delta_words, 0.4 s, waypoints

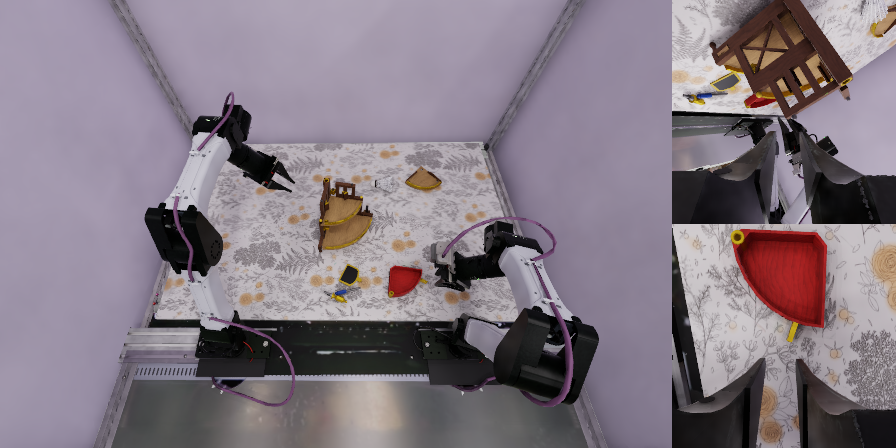R 268 775 281, -69 71 14, 16 -4 99, 25. L -144 628 500, 52 84 13, 52 -44 73, 20. Camera 858, -2 86 51, 100 2 0

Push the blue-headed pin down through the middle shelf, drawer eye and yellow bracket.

R right 7 down 15 away 2 tipaway 3 cw 15 tipleft 13 open 1 L left 35 up 31 near 52 tipaway 15 cw 15 tipleft 11 close 1
